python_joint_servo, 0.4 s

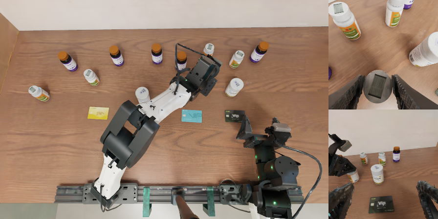R joints -3 0 2 -9 1 5, 237 -267 173, 99 -8 -14, -9 -99 -8, 94. L joints -41 125 90 -11 0 -1, 440 -120 84, 53 -44 -72, -64 -76 0, 38. Camera 63 39 788, 33 2 -94, 0 -100 -2
right.servo_j([-0.048, 0.006, 0.032, -0.162, 0.016, 0.083])
right.gripper.move(0.094)
left.servo_j([-0.712, 2.190, 1.579, -0.193, 0.006, -0.010])
left.gripper.move(0.038)

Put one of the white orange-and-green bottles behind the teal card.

left.servo_j([-0.710, 2.184, 1.580, -0.195, 0.005, -0.019])
left.gripper.move(0.063)
